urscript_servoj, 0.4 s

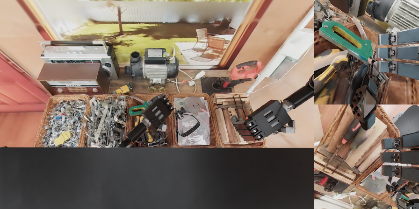R joints 95 -23 -91 -79 -53 -112 58, 273 -453 169, 42 -7 -90, -6 -100 5, 44, tips -113 -63 132, -110 -112 131, -86 -132 133, -63 -152 126. L joints -72 -111 -91 61 -137 -35 31, 390 -4 55, 29 40 -87, 96 -14 25, 30, tips -112 68 129, -100 101 127, -77 121 129, -54 140 121. Torso joints 109. Base. Head 0 63. Camera 42 0 864, 45 -1 -89, 0 -100 1
servoj([1.6568, -0.4069, -1.5835, -1.3753, -0.9169, -1.9529, 1.0127]) # right
rq_move(156) # right
set_thumb([-0.113, -0.063, 0.132]) # right
set_index([-0.110, -0.112, 0.131]) # right
set_middle([-0.086, -0.132, 0.133]) # right
set_ring([-0.063, -0.152, 0.126]) # right
servoj([-1.2570, -1.9303, -1.5946, 1.0726, -2.3830, -0.6137, 0.5378]) # left
rq_move(188) # left
set_thumb([-0.112, 0.068, 0.129]) # left
set_index([-0.100, 0.101, 0.127]) # left
set_middle([-0.077, 0.121, 0.129]) # left
set_ring([-0.054, 0.140, 0.121]) # left
set_torso([0.109])
set_base([0.000, 0.000, 0.0000])
set_head([0.0005, 1.0995])

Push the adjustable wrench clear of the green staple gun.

rq_move(157) # right
set_thumb([-0.113, -0.064, 0.132]) # right
servoj([-1.2931, -1.9730, -1.6098, 0.9387, -2.5557, -0.7238, 0.7462]) # left
rq_move(219) # left
set_thumb([-0.111, 0.071, 0.127]) # left
set_index([-0.092, 0.091, 0.121]) # left
set_middle([-0.069, 0.110, 0.123]) # left
set_ring([-0.047, 0.129, 0.116]) # left
set_base([0.000, 0.000, -0.0005])
